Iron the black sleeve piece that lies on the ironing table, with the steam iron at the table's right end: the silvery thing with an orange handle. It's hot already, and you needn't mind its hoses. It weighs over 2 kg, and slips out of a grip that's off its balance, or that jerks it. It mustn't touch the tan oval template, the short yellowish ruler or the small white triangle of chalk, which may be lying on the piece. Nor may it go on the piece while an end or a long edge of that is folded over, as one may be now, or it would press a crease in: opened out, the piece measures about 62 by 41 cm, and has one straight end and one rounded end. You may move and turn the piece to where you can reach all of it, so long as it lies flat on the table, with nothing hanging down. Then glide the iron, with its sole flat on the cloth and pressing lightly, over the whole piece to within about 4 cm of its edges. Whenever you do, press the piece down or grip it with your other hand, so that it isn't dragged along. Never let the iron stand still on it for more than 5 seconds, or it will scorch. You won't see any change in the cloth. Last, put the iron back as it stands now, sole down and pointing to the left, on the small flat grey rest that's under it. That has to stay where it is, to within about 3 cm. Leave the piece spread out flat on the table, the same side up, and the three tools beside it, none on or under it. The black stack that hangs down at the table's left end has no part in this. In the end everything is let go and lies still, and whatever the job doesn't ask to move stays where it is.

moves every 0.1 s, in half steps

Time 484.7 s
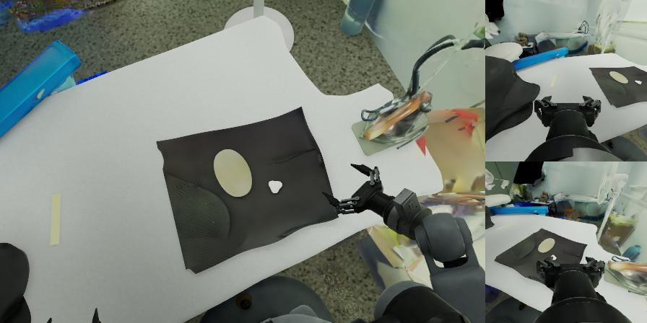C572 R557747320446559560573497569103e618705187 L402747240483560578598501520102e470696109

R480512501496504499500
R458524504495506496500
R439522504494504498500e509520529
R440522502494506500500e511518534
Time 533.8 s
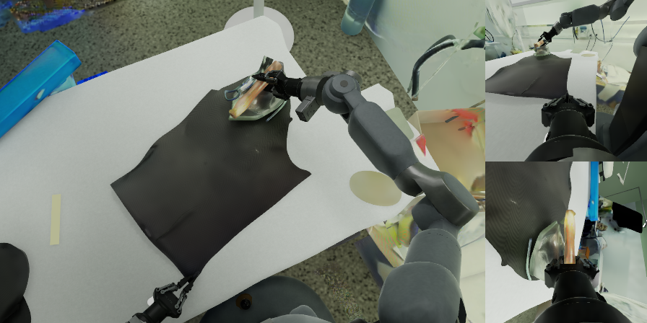C572 R508768401430555546456417533033e605713290 L468789261559549564573500432009e382678178

R471506504502494501490 L496504499
R470504500502494501490 L496504499
R475502498 L497504497
R478500496 L497504497
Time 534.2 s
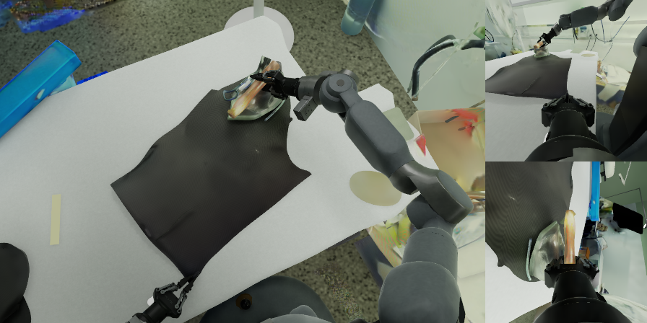C572 R507770403430555545456416532033e603714291 L468789261559549564573500432009e382678178

R477504494 L496504499
R479508493 L496504499
R481510489 L497504497
R483512488 L497504497
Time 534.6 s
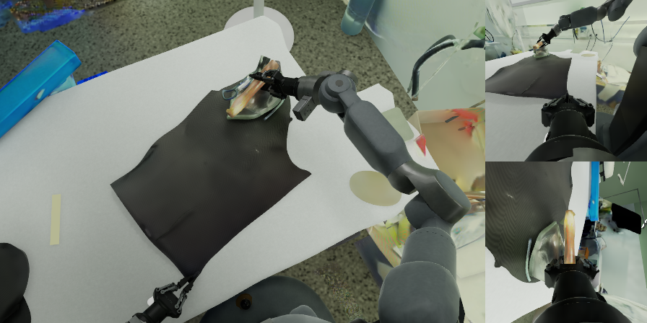C572 R506770403429554546456416532033e602714291 L468789261559549564573500432009e382678178

R485514484e503494503 L497504497
R485518482e503494503 L496504499
R487518483 L496504499
R487518483 L497504497
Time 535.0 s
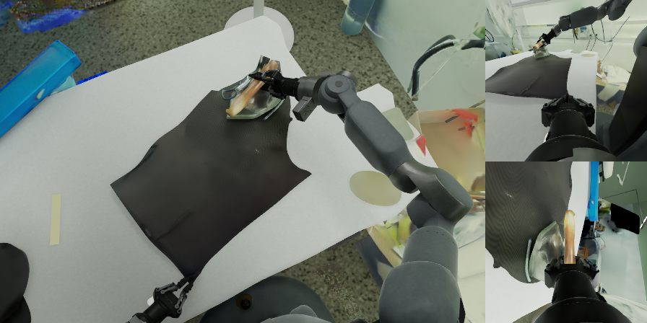C572 R506770403429553546457415531033e603713292 L468789261559549564573500432009e382678178

R487518483 L497504497
R487518483 L496504499
R487518483 L496504499
R489516483 L497504497
R489516483 L497504497
R491516484 L496504499
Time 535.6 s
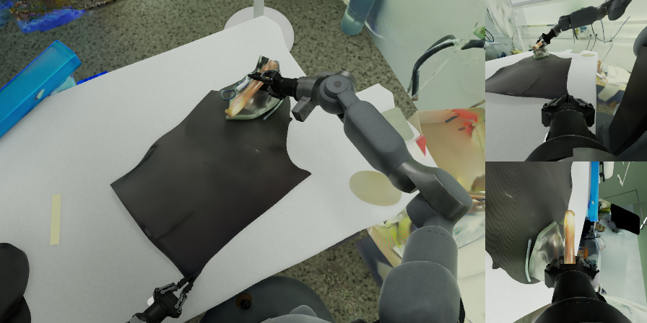C572 R505770403429553546457415530033e603713292 L468789261559549564573500432009e382678178

R494514487 L496504499
R496514488 L497504497
R496514488 L497506497
R498514489 L496504499
R498514489 L496504499
R498514489 L497504497
R498514489 L497504497
R498514489 L496504499
R497514490 L496504499
R499514491 L497504497
R499514491 L497504497
R500514489 L496504499
R500514489 L496504499
R499514491 L497504497
R499514491 L497506497
R491500490 L496504499
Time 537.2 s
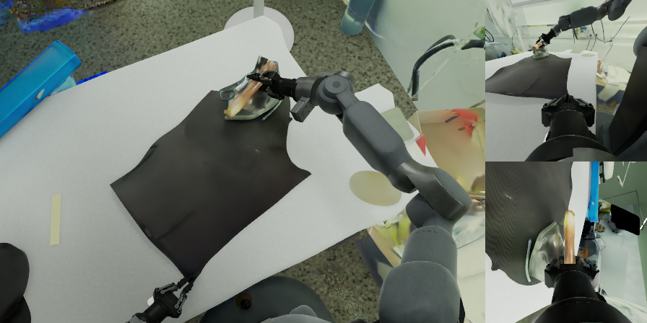C572 R504770403429553545456415531033e603713292 L468789261559549564573500432009e382678178

R481488489 L496504499
R469488480 L497504497
R460490475501500504490 L497504497
R448490467502498507490 L496504499
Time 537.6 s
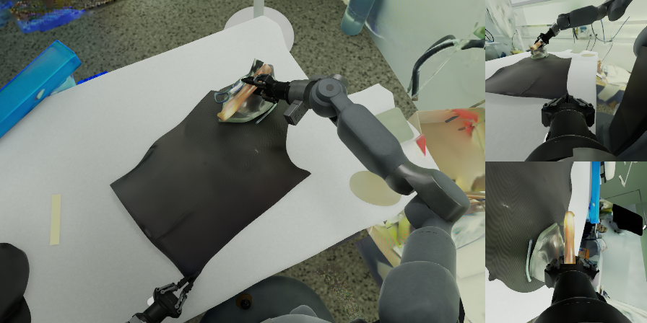C572 R499770399429554545456416531033e602714291 L468789261559549564573500432009e382678178

R443490463502498505490 L496504499
R438490459502500505490 L497504497
R433490455502500505490 L497504497
R456490469 L496504499
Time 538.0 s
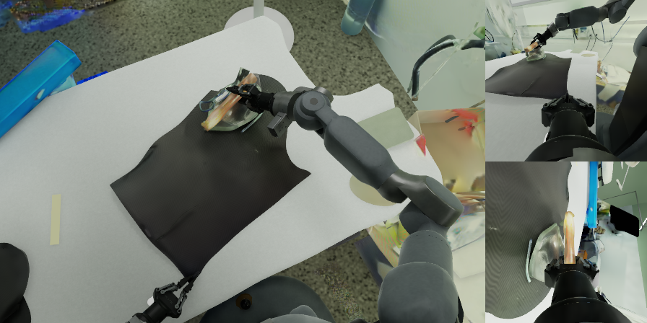C572 R488770391428552546457415530033e600718288 L468789261559549564573500432009e382678178

R458490468502498505490 L496504499
R457490465505502504490 L497504497
R463490472 L497504497
R454490458502496505490e487522483 L496504499
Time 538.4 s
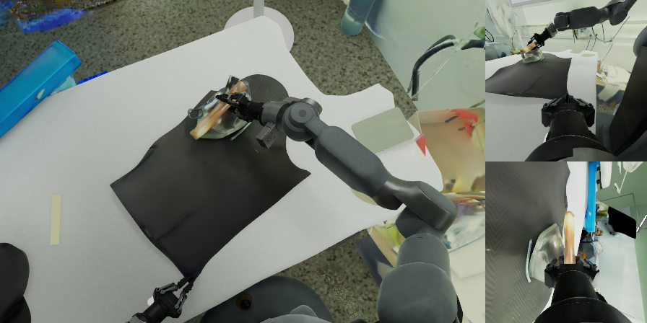C572 R480770385427551547458414529033e598720286 L468789261559549564573500432009e382678178

R454492456 L496504499
R467492469 L497504497
R461492461503498503490 L497506497
R458492457 L496504499
